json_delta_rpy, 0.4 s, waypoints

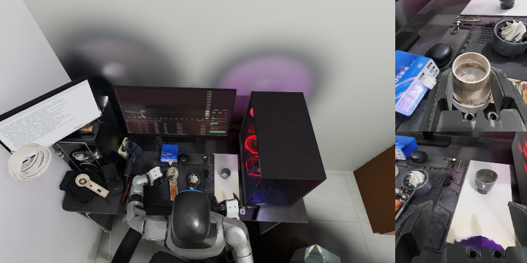R 175 -138 122, 95 17 -28, 17 -98 -1, 84. L 314 123 68, 44 -86 -27, -90 -41 -15, 40. Camera -151 10 1206, 53 -2 -85, 1 -100 2

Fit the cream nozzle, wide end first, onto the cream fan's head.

{"left": {"position": {"x": -0.6, "y": -5.0, "z": 0.1}, "rotation": {"roll": 0.4, "pitch": -0.1, "yaw": -1.3}, "grip": 0.00}}
